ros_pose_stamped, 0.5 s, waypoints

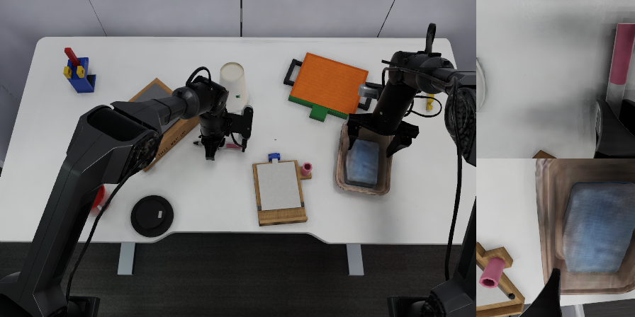R 363 -290 91, -27 6 -96, -21 -98 0, 80. L 405 67 14, 0 0 -100, -100 8 0, 10. Camera 10 -2 857, 39 2 -92, 1 -100 -1
right_pose: {position: {x: 0.3625, y: -0.2898, z: 0.0909}, orientation: {x: -0.985, y: 0.104, z: 0.136, w: 0.016}}
right_gripper: {position: 0.0798}
left_pose: {position: {x: 0.4051, y: 0.0672, z: 0.0139}, orientation: {x: 0.677, y: -0.736, z: 0.000, w: 0.002}}
left_gripper: {position: 0.0102}

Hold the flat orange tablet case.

right_pose: {position: {x: 0.4100, y: -0.3046, z: 0.0834}, orientation: {x: -0.989, y: 0.128, z: 0.079, w: 0.002}}
right_gripper: {position: 0.0212}
left_gripper: {position: 0.0238}
